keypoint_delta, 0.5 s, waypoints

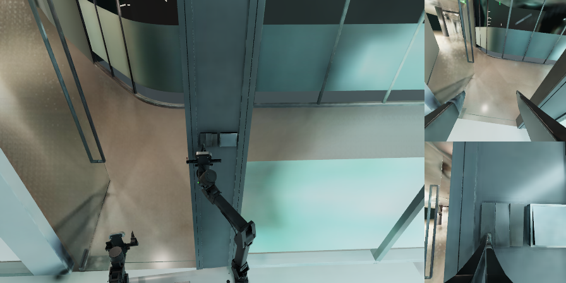R -42 933 1064, -4 -47 88, 100 -2 3, 0. L -478 1379 849, -11 12 99, 99 -11 12, 88. Camera 1510, 0 64 77, 100 0 0

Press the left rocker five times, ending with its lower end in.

R500501506500501500500502500
